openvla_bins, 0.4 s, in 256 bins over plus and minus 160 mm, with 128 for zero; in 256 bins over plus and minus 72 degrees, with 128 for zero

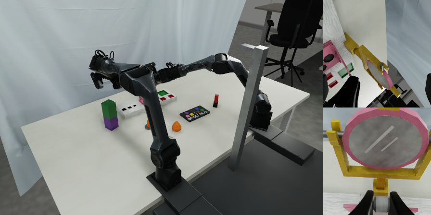R -87 -132 1278, -47 9 88, 83 -31 47, 14. L -217 -154 1155, 19 10 98, -41 -90 17, 95. Camera 722, 0 -84 -54

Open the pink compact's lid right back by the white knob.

119 119 143 132 127 131 18 128 128 128 128 128 128 245
